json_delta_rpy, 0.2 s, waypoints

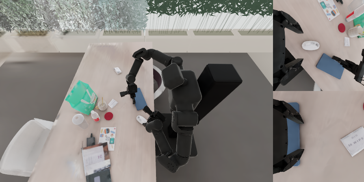R 365 -197 -13, 1 1 -100, 36 -93 0, 108. L 209 73 86, 35 -24 -90, -57 -82 0, 108. Camera 280 528 1220, 3 -57 -82, -100 -5 0

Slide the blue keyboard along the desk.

{"right": {"position": {"x": -21.2, "y": -8.9, "z": -2.8}, "rotation": {"roll": -0.1, "pitch": 0.9, "yaw": -2.0}}, "left": {"position": {"x": -0.2, "y": 0.0, "z": -0.2}, "rotation": {"roll": 0.0, "pitch": 0.0, "yaw": 0.1}}}
